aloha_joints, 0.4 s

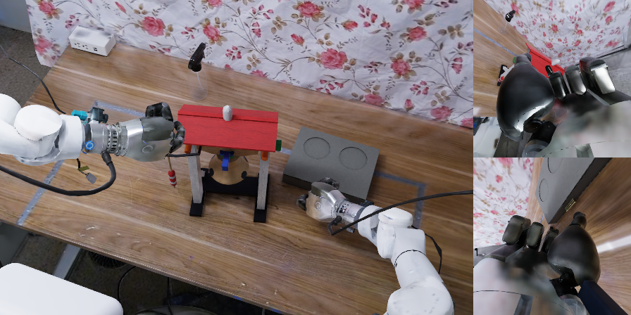R joints 33 -65 -125 -81 -82 4 -43, 612 -264 94, 59 2 -81, -11 -99 -11, 58, tips -4 -137 242, -4 -209 242, 9 -149 145, 31 -152 138, 49 -153 126. L joints -30 80 60 -149 54 -37 -27, 472 84 450, 88 18 -45, 21 -98 2, 42, tips -36 146 228, -34 198 225, -17 159 128, 3 162 122, 21 171 111. Camera -113 -283 1311, 53 19 -83, 33 -94 0
[-0.530, 1.389, 1.055, -2.599, 0.936, -0.644, -0.474, 0.44, -0.036, 0.146, 0.228, -0.034, 0.198, 0.225, -0.017, 0.159, 0.128, 0.003, 0.162, 0.122, 0.021, 0.171, 0.111, 0.575, -1.129, -2.190, -1.411, -1.435, 0.067, -0.744, 0.61, -0.004, -0.137, 0.242, -0.004, -0.209, 0.242, 0.009, -0.149, 0.145, 0.031, -0.152, 0.138, 0.049, -0.153, 0.126]

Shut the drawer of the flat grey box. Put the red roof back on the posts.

[-0.532, 1.390, 1.049, -2.602, 0.934, -0.643, -0.473, 0.47, -0.036, 0.146, 0.228, -0.034, 0.197, 0.225, -0.017, 0.159, 0.128, 0.003, 0.162, 0.122, 0.021, 0.171, 0.111, 0.575, -1.129, -2.190, -1.411, -1.435, 0.067, -0.744, 0.63, -0.004, -0.138, 0.242, -0.004, -0.209, 0.242, 0.009, -0.149, 0.145, 0.031, -0.152, 0.138, 0.049, -0.153, 0.126]
